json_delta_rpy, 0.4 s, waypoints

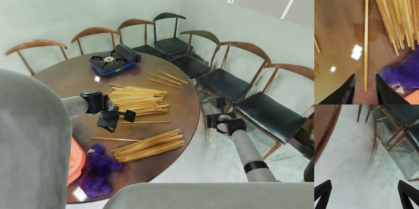R 585 -269 30, 73 -11 -67, 2 -98 18, 89. L 473 248 95, 0 0 -100, -100 6 0, 27. Base. Camera 64 61 662, 70 -1 -71, -1 -100 1

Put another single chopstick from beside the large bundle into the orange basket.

{"right": {"position": {"x": 0.1, "y": 0.0, "z": -0.3}}, "left": {"position": {"x": -1.1, "y": -4.7, "z": -80.0}, "rotation": {"roll": -0.3, "pitch": 0.5, "yaw": -0.4}, "grip": 0.31}, "base": {"forward": -0.1, "left": 0.1, "turn_left": 0.0}}
